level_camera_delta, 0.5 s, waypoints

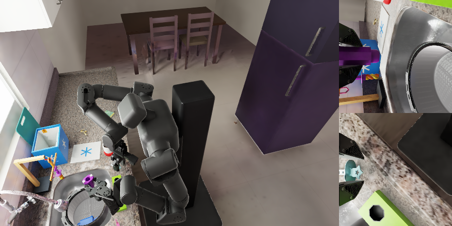R -317 1133 696, -12 99 7, -49 0 -87, 40. L -432 1040 542, -68 46 57, -65 0 -76, 33. Camera 1164, 0 69 73, 100 0 0

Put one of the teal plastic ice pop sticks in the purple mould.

R499513501500499500460 L500500500500500500467
